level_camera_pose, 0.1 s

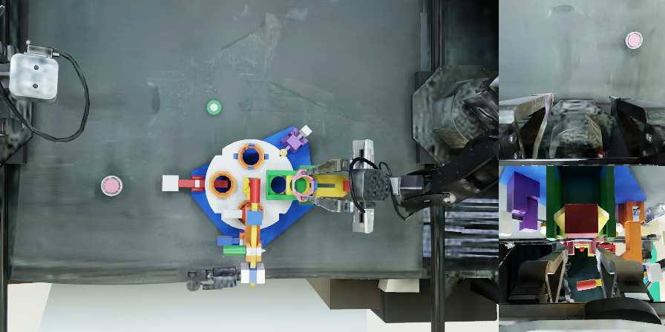R 147 739 -12, -87 49 1, -2 -2 -100, 36. L -292 602 112, 11 99 -1, 1 -1 -100, 59. Camera 852, 6 100 3, 100 -6 0
R537685247413549501498498400036 L427651278511599499501499400059

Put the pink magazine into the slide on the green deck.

R537686247413550501499499400000 L428653279508600500501500400059
